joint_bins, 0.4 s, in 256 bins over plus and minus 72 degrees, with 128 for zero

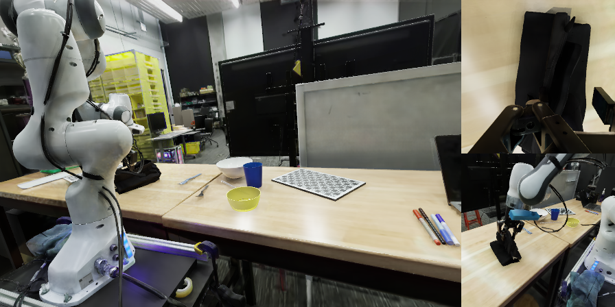R joints 32 -1 2 -144 17 154 35, 418 295 112, 9 22 -97, 27 93 24, 53. Camera -385 -563 358, 91 36 -22, 34 -93 -12

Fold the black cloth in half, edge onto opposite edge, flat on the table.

136 154 128 165 98 87 158 116
